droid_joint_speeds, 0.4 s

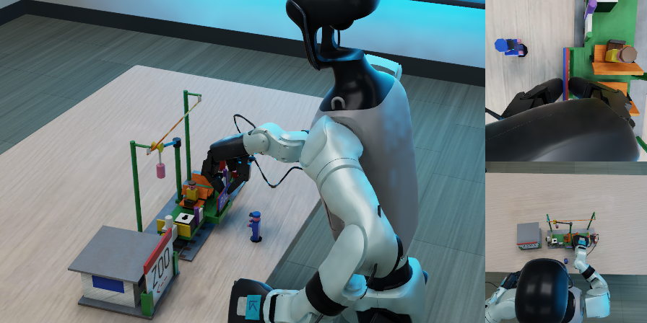R joints -26 -20 37 -13 -68 55 32, 275 -76 69, -6 27 -96, 99 10 -3, 5, tips -9 76 123, -8 89 121, -47 42 56. L joints 46 58 -7 -8 1 -31 18, 60 185 58, -7 -82 -57, 100 -7 -1, 32, tips 12 59 127, 12 99 130, 46 40 54. Camera -291 1056 861, 37 -79 -50, -91 -42 0

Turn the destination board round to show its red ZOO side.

[-0.01, 0.00, 0.00, 0.00, 0.00, 0.00, 0.00, 1.00, 0.000, 0.000, 0.000, 0.000, 0.000, 0.000, 0.000, 0.000, 0.000, 0.00, 0.00, 0.00, 0.00, 0.00, 0.00, 0.00, 0.59, 0.000, 0.000, 0.000, 0.000, 0.000, 0.000, 0.000, 0.000, 0.000]
